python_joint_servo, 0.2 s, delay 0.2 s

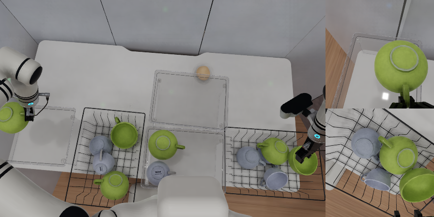R joints 91 46 -25 82 -46 69 -21, 226 -395 223, -35 -21 -91, 59 -81 -4, 27. L joints -62 -36 -14 -79 81 -74 -120, 287 520 239, -11 37 -92, 98 21 -3, 11. Camera 104 59 1032, 29 3 -96, 9 -100 0
right.servo_j([1.594, 0.801, -0.430, 1.433, -0.798, 1.203, -0.364])
right.gripper.move(0.027)
left.servo_j([-1.088, -0.634, -0.239, -1.379, 1.409, -1.296, -2.091])
left.gripper.move(0.011)

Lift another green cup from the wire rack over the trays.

right.servo_j([1.568, 0.846, -0.419, 1.394, -0.818, 1.199, -0.433])
left.servo_j([-1.022, -0.629, -0.184, -1.396, 1.514, -1.164, -2.066])
left.gripper.move(0.000)
